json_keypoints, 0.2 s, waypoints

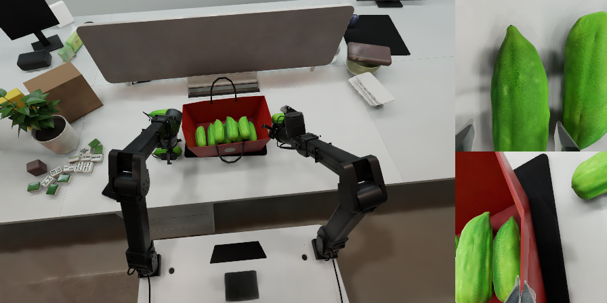R 457 -186 110, 71 28 -65, -15 -84 -53, 3. L 441 246 51, 19 24 -95, 98 -3 19, 57. Camera -99 29 918, 50 -3 -86, -9 -100 -2
{"right": {"points": [371.8, -219.6, 187.2, 458.5, -176.2, 115.6, 455.1, -195.2, 103.6]}, "left": {"points": [418.0, 217.9, 164.9, 478.7, 245.3, 57.9, 403.3, 247.7, 43.3]}}

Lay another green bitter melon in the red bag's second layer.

{"right": {"points": [372.0, -220.4, 186.8, 458.3, -177.5, 114.7, 455.3, -194.1, 104.0]}, "left": {"points": [424.0, 221.7, 146.6, 485.9, 249.0, 40.2, 409.8, 250.9, 24.7]}}
